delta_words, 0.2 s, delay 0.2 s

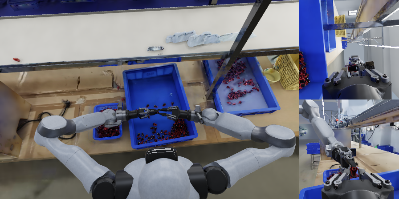R 39 1001 446, -98 8 17, 17 0 98, 21. L 31 1005 447, 99 0 12, 0 -100 0, 26. Camera 1252, -1 88 47, 100 2 0

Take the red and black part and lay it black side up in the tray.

R right 6 near 1 tipnear 4 open 17 L left 23 down 12 away 1 tipaway 3 cw 3 tipleft 3 close 7
